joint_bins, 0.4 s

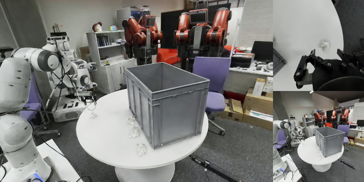R joints 13 26 19 -113 -12 138 5, 522 318 140, 0 -1 -100, -57 82 -1, 87. Camera 57 -757 742, 64 65 -41, 68 -73 -7

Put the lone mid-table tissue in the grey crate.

131 138 126 129 125 136 130 255
